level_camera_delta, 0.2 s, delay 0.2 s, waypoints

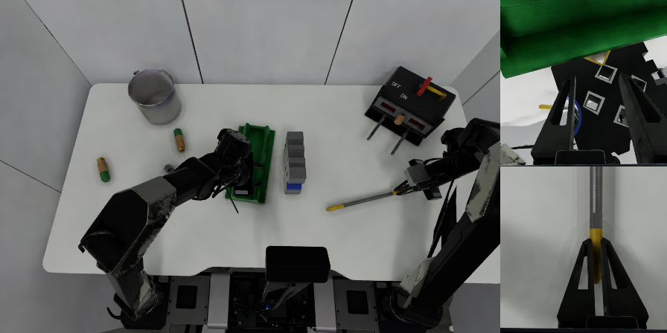R 386 791 260, -56 82 -15, -23 2 97, 10. L 12 759 299, 57 77 28, 0 -34 94, 39. Camera 824, -2 92 39, 100 2 0

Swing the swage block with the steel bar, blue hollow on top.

R500494501501500500490 L500500500501501500499
